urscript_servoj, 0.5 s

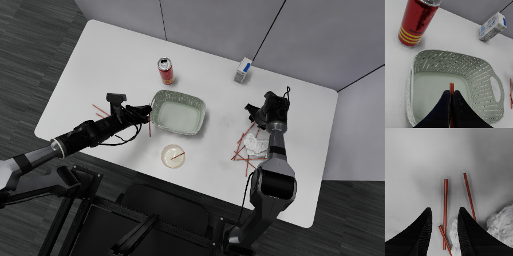R joints 5 125 -97 -1 66 26, 436 -270 62, 1 0 -100, -37 -93 -1, 24. L joints -29 76 -35 3 -1 -38, 321 128 182, 70 -39 -60, -5 -86 51, 2. Camera 147 -100 945, 20 7 -98, 32 -95 0
servoj([0.0806, 2.1747, -1.6914, -0.0161, 1.1474, 0.4570]) # right
rq_move(194) # right
servoj([-0.5021, 1.3219, -0.6191, 0.0514, -0.0157, -0.6595]) # left
rq_move(250) # left

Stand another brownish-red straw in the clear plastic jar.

servoj([0.0806, 2.1711, -1.6914, -0.0161, 1.1474, 0.4571]) # right
servoj([-0.7105, 1.3817, -0.5938, 0.0299, -0.3155, -0.3876]) # left
rq_move(255) # left
